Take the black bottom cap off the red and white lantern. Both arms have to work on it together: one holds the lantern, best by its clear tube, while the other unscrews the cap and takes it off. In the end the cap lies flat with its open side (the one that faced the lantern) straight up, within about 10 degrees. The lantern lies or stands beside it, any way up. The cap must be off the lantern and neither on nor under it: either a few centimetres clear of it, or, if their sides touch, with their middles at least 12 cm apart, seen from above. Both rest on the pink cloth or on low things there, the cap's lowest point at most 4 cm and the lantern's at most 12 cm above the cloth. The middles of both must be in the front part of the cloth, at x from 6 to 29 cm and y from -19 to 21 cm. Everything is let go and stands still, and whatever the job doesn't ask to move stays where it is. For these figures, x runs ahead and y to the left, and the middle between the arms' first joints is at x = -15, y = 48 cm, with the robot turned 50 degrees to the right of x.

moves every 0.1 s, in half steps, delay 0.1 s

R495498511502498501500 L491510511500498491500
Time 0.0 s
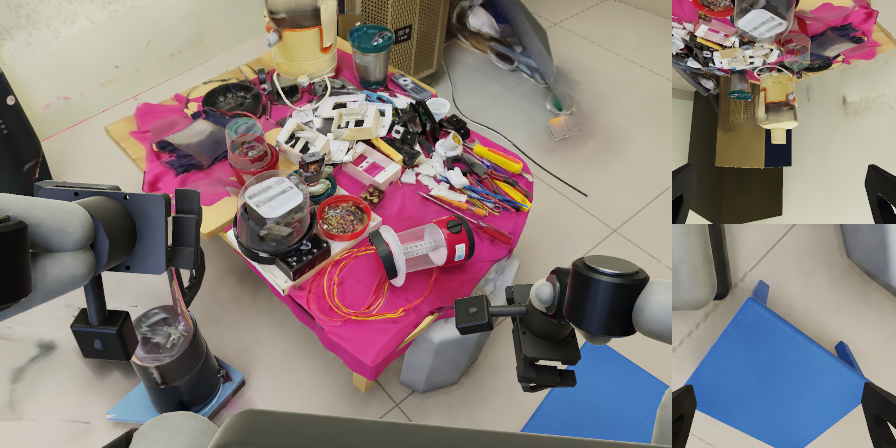C550 R569661330501600500509500600089e618572273 L459592335507562578400501508089e415610249

R490496526504494502500 L486524520498498481500
R480492548507488503500 L475530530498496471500
R474492567512486503500 L471530535499494464500
R483492547508492502500e488494525 L482520520500496476500
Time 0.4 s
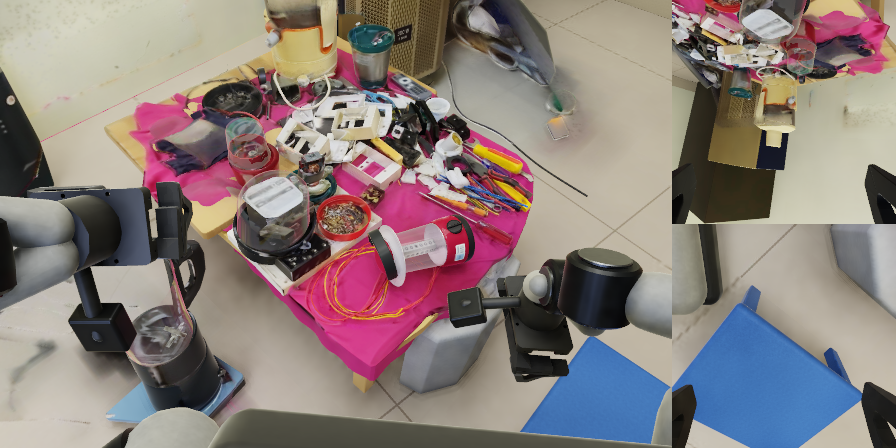C550 R566661335499600502504498600089e617574275 L455597340515562577402516506089e417614247

R479492545507490503500e486492526 L484518521502496477500
R475488563512486503500 L479524532501496470500
R481490551510490502500 L482522525499496478500
R479488550509490504500 L485510524500496476500
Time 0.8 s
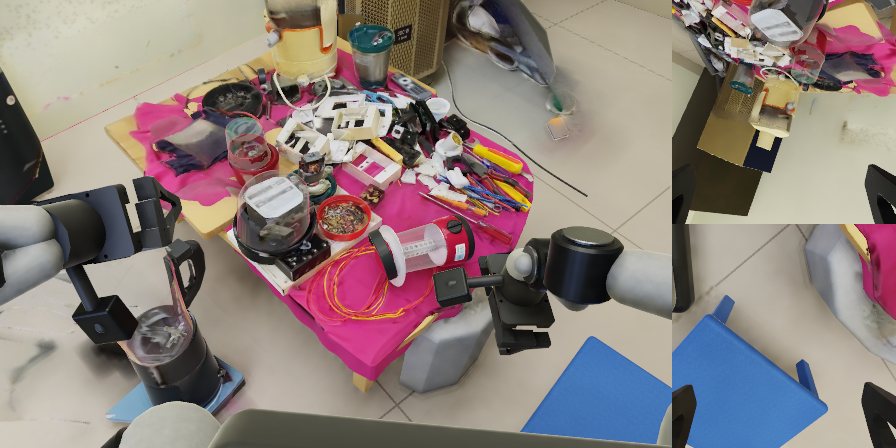C550 R562660344497600507497493600089e615574281 L450604345523559577406534502089e420621246

R476490562511486505500 L487516534499496469500
R484492550510490502500 L486516525497496477500
R478494543507490503500 L496508522497496477500
R475492559509486504500 L501510531495496469500
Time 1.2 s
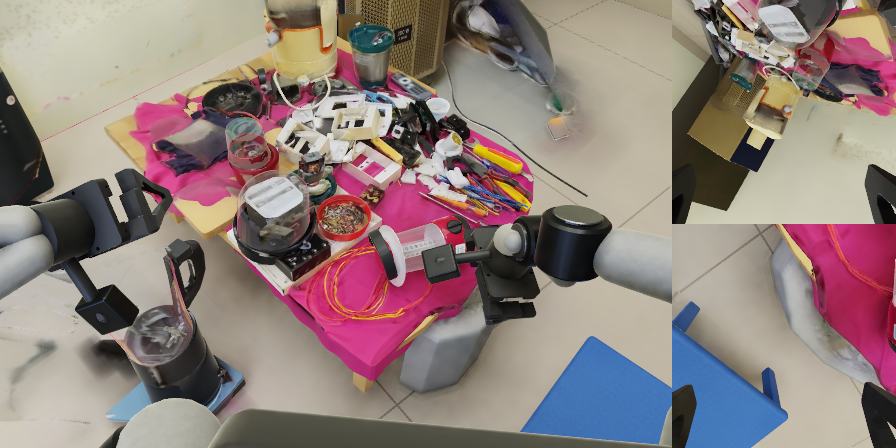C550 R558658354494599514490486598089e613576285 L448607350531556577413550499089e421624247

R481492546507490503500 L501512522495498478500
R480494544505490503500 L505506522494498480500
R475496555507486503500 L513508530492496470500
R480496544507492503500 L511508523493498477500
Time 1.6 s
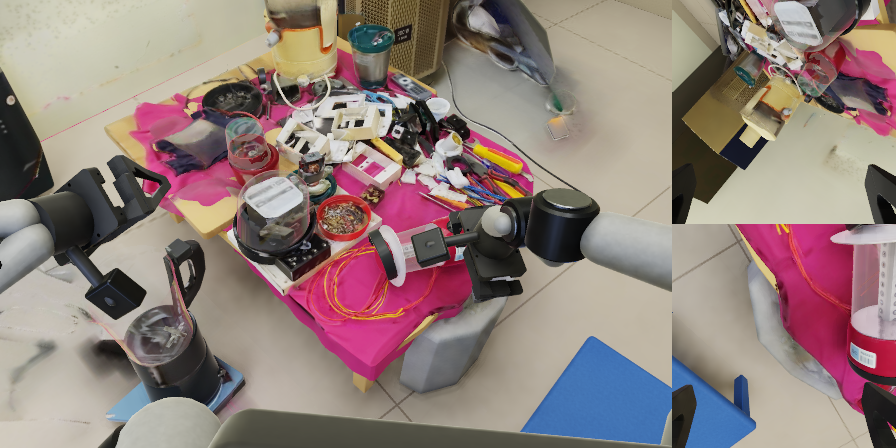C550 R554657364491598518482481596089e611579289 L447610356537553576424564493089e421625248

R479494541507492503500 L518500519492500479500
R478496547507488503500 L521500525489500475500
R482494544507490503500 L518506524490500478500
R482494534505492503500 L518500517492500483500
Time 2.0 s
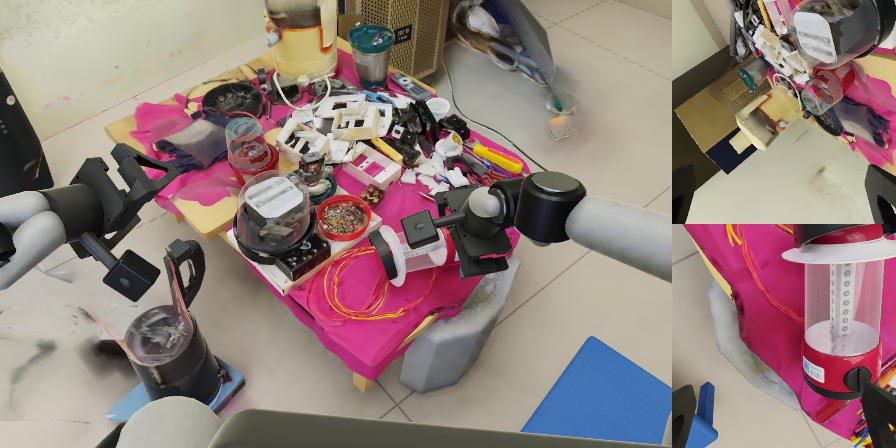C550 R550656373487597523476475594089e608582293 L449612360544551573436575486089e419624250

R486498531504492502500 L518496517495500482500
R488498530504494502500 L517498515493500486500
R489496524504496502500 L515498511495500487500
R492498518502496501500 L513496510496500489500
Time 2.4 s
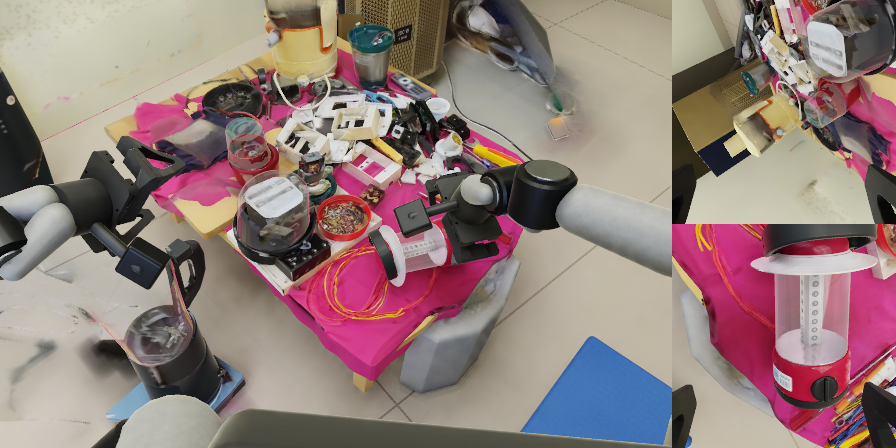C550 R547655379485596525472472592089e606583296 L451613363549549572444581482089e419623251

R495498515502496501500 L512498508497502492500
R498498510 L511494505
R498498510 L510494507498502495500
R497498512502498501500 L512496508495500491500
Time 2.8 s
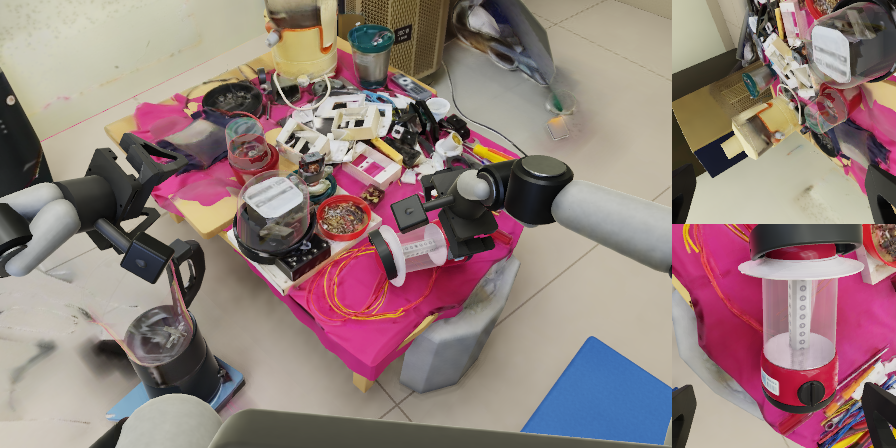C550 R546655381484595525470471591089e605584297 L452613365550549571447583480089e418623252

R496498514 L514498509496500489500
R496498514501498503500 L514498509495502491500
R497498512 L515496507497502492500e491486505
R499498506 L509494504
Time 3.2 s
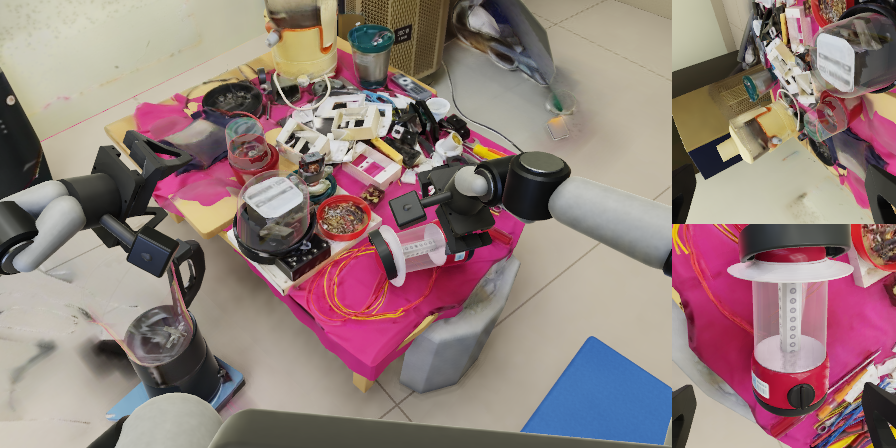C550 R545654383483595526469470590089e604585298 L454613366553548570453585478089e418622253

L507500499
L505498498
L504496500
L504496500
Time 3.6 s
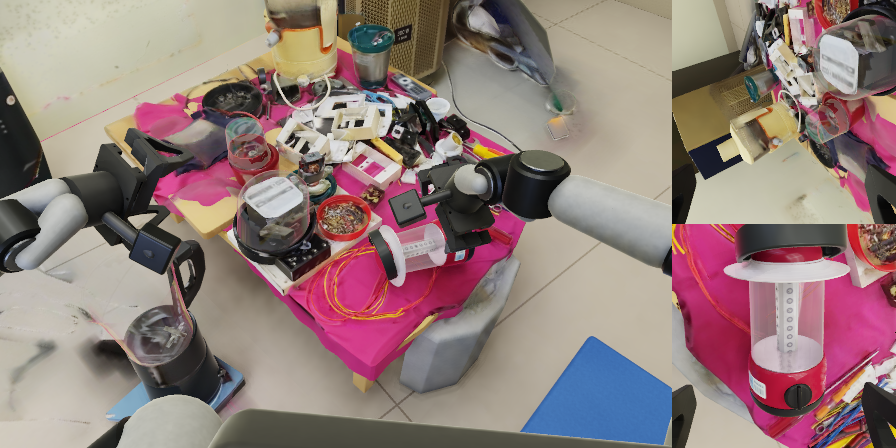C550 R545654384483595526469470590089e604585299 L454613367553548570454586477089e417621253

L504498500
L507498499
L507498499
L507496499
L507498499
L507498499
L507496499
L507498499
R498518508500498500500 L507498499
R495536515 L507496499
R490556522 L507498499
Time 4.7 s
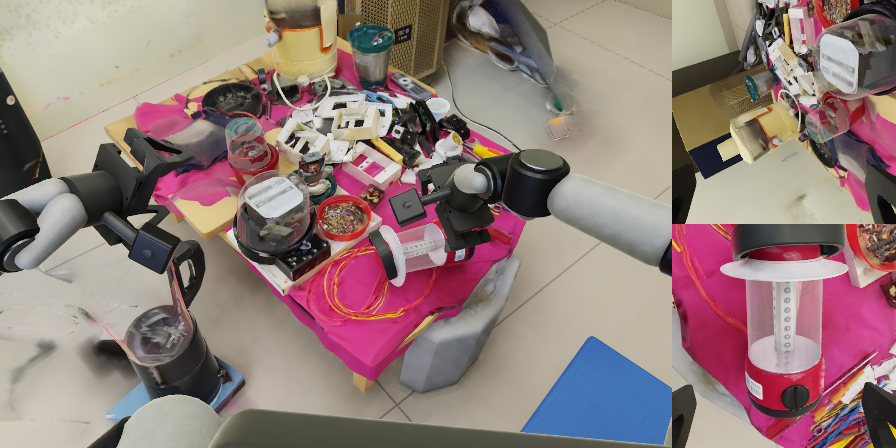C550 R545656385483595526468470590089e603586300 L454613367553547570454586477089e417621253

R485566524 L507498499
R485542517 L507498499
R485544513 L507498499
R487550518 L507498499
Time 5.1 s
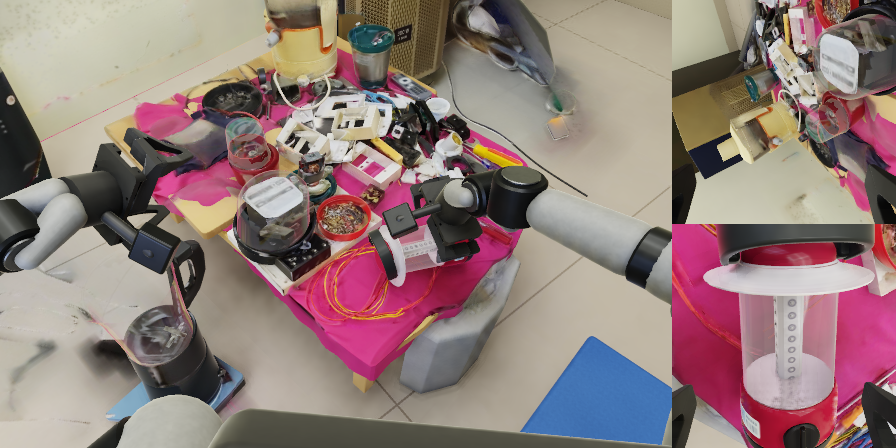C550 R544667389483596524468471590089e598593303 L454613367553547570454586477089e417621253

R489544515 L507498499
R486540507 L504498500
R488532512
R491530511
